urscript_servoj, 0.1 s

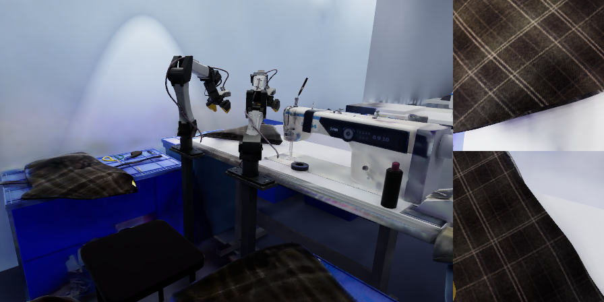R joints 41 158 178 -69 15 18, 501 155 186, 65 24 -72, 31 -95 -3, 93. L joints 25 76 63 -48 10 17, 307 342 173, 50 5 -86, 9 -100 0, 93. Camera -728 -972 410, 61 74 -28, 77 -63 1
servoj([0.7162, 2.7539, 3.1074, -1.1977, 0.2576, 0.3221]) # right
rq_move(3) # right
servoj([0.4310, 1.3309, 1.1047, -0.8403, 0.1802, 0.3000]) # left
rq_move(3) # left

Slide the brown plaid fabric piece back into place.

servoj([0.7141, 2.7672, 3.1301, -1.2067, 0.2534, 0.3238]) # right
rq_move(0) # right
servoj([0.4254, 1.3086, 1.1015, -0.8388, 0.1890, 0.2925]) # left
rq_move(0) # left
